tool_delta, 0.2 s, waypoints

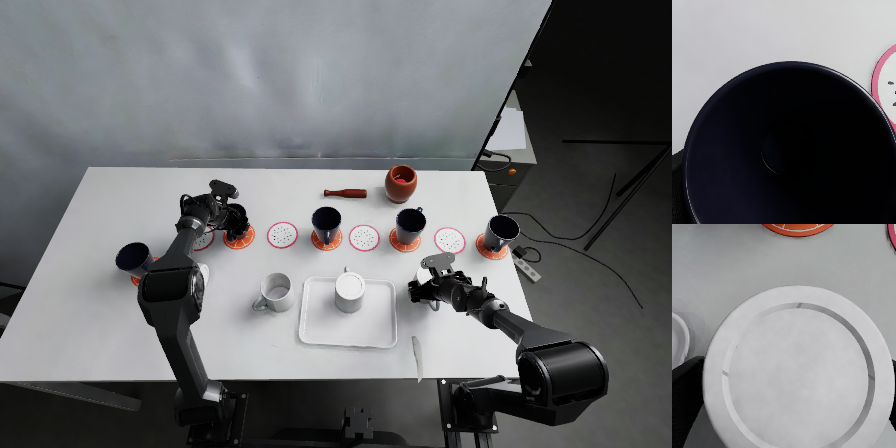R 257 887 393, -13 83 54, 97 0 23, 99. L -301 871 581, 17 88 45, 92 1 -38, 83. Camera 952, 0 84 55, 100 0 0

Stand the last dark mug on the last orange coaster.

R505501500499502501501 L496501504499499500459
